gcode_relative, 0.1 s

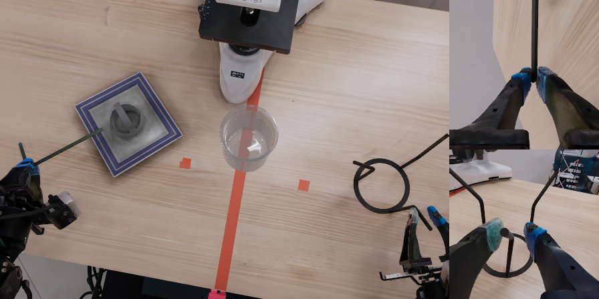R 257 -289 109, 95 32 -4, 32 -94 8, 21. L 234 342 76, 90 16 -41, -37 -22 -90, 5. Camera 130 -3 815, 24 4 -97, 17 -99 0

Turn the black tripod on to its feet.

T1 G91 G1 X0.7 Y0.3 Z-0.2 A0.0 B0.0 C0.0 S0.0
T2 G91 G1 X0.0 Y0.0 Z0.0 A0.0 B0.0 C0.0 S0.0
